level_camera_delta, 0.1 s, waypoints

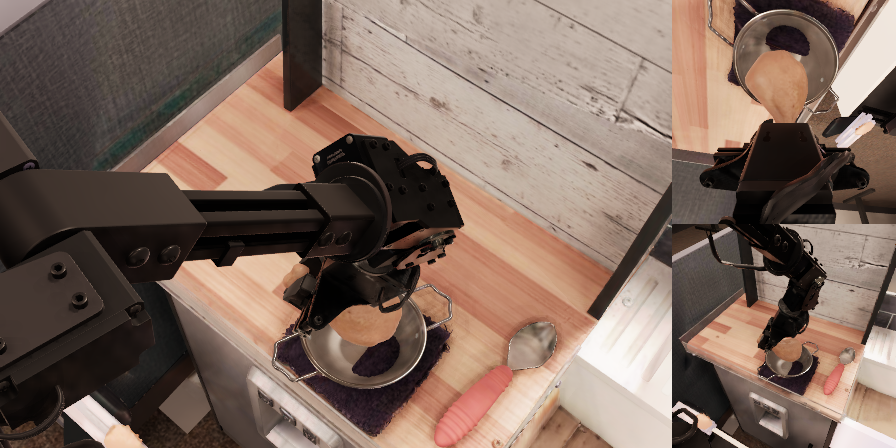R -18 534 276, -42 89 17, -37 0 -93, 17. Camera 619, 0 85 52, 100 0 0

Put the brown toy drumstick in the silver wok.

R499508501500500501483
